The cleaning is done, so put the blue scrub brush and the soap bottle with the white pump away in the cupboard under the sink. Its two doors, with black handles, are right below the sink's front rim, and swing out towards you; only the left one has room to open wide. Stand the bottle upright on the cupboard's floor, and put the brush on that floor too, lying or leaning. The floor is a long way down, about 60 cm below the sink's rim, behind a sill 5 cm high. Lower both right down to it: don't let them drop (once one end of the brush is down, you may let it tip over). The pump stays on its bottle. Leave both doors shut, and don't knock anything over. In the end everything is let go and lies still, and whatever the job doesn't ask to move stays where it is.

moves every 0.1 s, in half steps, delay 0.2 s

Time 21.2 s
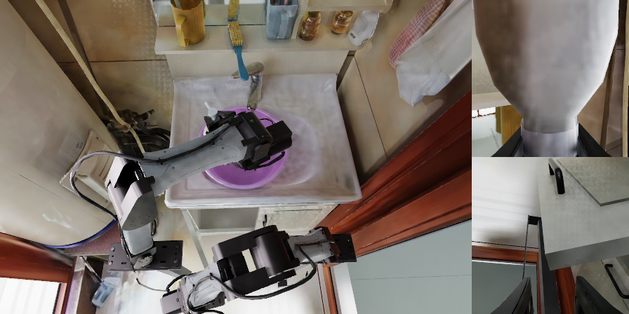C563 R486743256514598512475492597031 L482653355447533578417496445031

R555444516499528508500 L469500512498490502490
R531452509499522510500 L475500510500492502490
R523448516499524510500 L477500510500494502490
R528442530500528506500 L475500510500492502490
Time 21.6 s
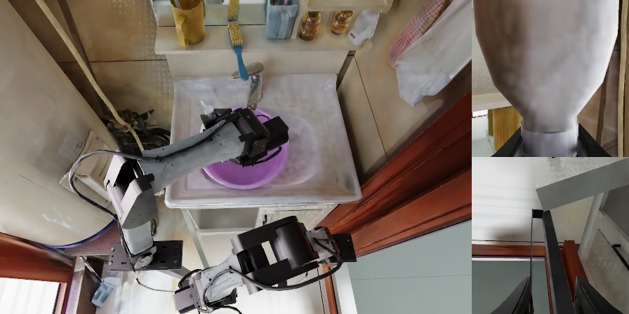C563 R494738259514598511486491599031 L479653357444533576418496442031

R539434543502534504500 L469500512498490504490
R518448532499526508500 L475500510498492502490
R509450537499528510505 L475500510500494502490
R512446547501530508505 L475500510500492502490
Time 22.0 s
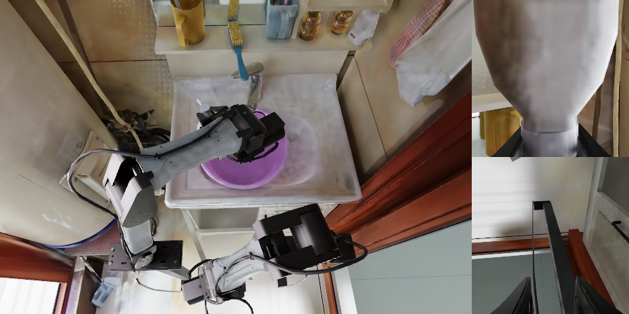C563 R500730264516598510499490599031 L476653358442533574421496439031

R517434562501534508500 L469500510498492504490
R505450543501524510500 L473500508498492504490
R504452545503524510500 L473500508498492504490
R514452555503528508500 L473500508498492502490
